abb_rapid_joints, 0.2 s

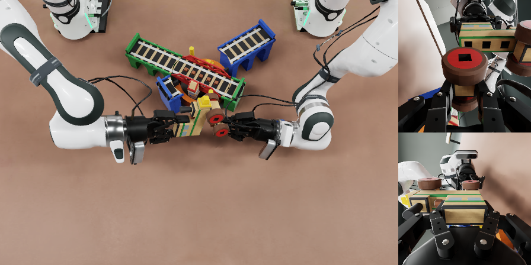R joints -11 41 44 -100 63 130 -47, 556 -34 249, -17 94 -31, 27 -25 -93, 64. L joints 4 50 -25 -106 -91 101 81, 523 82 188, -11 -98 17, -29 20 94, 32. Camera 859 22 1059, -33 -1 -94, 0 100 -1
T_ROB_R: MoveAbsJ [-10.8,40.9,43.6,-99.8,63.5,129.8,-46.6], vmax, fine, tool0;
T_ROB_R: g_MoveTo 64.2;
T_ROB_L: MoveAbsJ [3.9,50.0,-24.9,-105.6,-90.6,100.6,81.3], vmax, fine, tool0;
T_ROB_L: g_MoveTo 31.6;

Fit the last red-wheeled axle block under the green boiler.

T_ROB_R: MoveAbsJ [-10.5,41.7,43.6,-98.9,63.4,129.5,-46.5], vmax, fine, tool0;
T_ROB_R: g_MoveTo 24.1;
T_ROB_L: MoveAbsJ [2.0,53.8,-25.6,-98.0,-89.8,99.3,75.9], vmax, fine, tool0;
T_ROB_L: g_MoveTo 0.1;
